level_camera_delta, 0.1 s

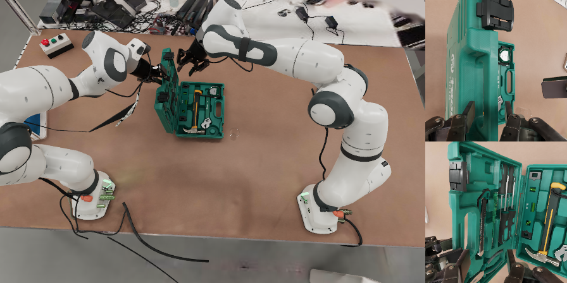R -103 851 716, -51 85 -11, 85 52 6, 51. L -196 879 689, 56 80 20, 82 -57 -3, 43. Camera 1172, 2 91 41, 100 -2 0

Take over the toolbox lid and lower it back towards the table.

R543534469506488491523 L456507499499500498501
